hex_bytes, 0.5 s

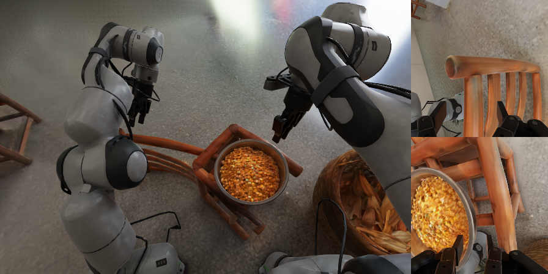R 206 535 319, -22 91 -34, 76 38 53, 35. L -320 615 450, -32 68 -66, 13 72 69, 71. Camera 1003, -5 85 52, 100 6 0

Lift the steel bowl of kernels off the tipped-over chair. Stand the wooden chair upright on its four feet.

7FA7E6A327E37FB81398680F809A917FC7F6802325
